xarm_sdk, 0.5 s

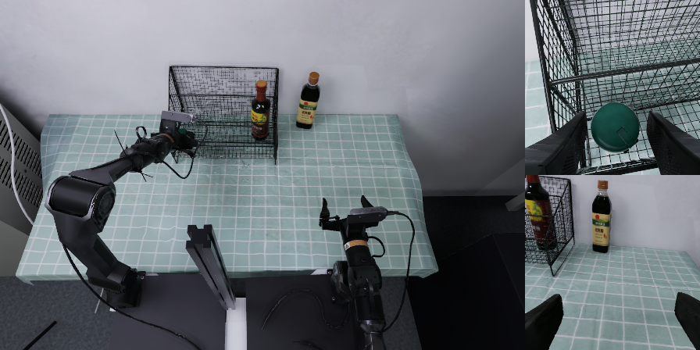R 185 -295 168, 97 0 -25, 2 -100 9, 100. L 446 178 130, 72 -16 -67, -20 -98 1, 52. Camera -177 -48 937, 50 -3 -86, -2 -100 2
right.set_servo_cartesian([185.4, -295.1, 168.2, 160.4, -74.5, 20.2])
right.set_gripper_position(850)
left.set_servo_cartesian([446.3, 178.5, 129.8, 179.3, -47.7, -11.3])
left.set_gripper_position(442)

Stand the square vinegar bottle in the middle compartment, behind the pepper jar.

right.set_servo_cartesian([209.2, -293.4, 176.5, 162.8, -70.2, 18.6])
left.set_servo_cartesian([399.2, 191.7, 172.3, 179.5, -47.8, -11.4])
left.set_gripper_position(448)
